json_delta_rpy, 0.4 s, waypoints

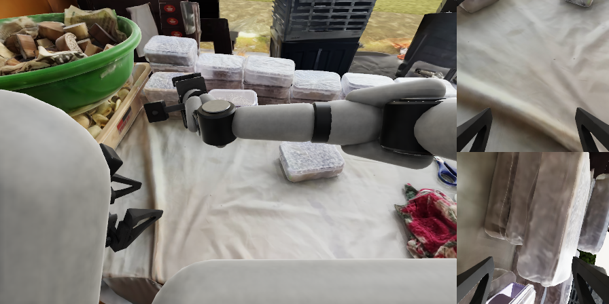R 577 171 93, 83 35 -42, 38 17 91, 73. L 288 216 63, 56 -63 -54, -75 -67 0, 79. Base. Camera 62 60 416, 70 1 -71, 0 -100 -1

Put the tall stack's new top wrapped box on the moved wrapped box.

{"right": {"position": {"x": 7.3, "y": 3.1, "z": 0.1}}, "left": {"position": {"x": 0.1, "y": 0.6, "z": -0.5}, "rotation": {"roll": 0.2, "pitch": 0.1, "yaw": 0.1}, "grip": 0.89}}
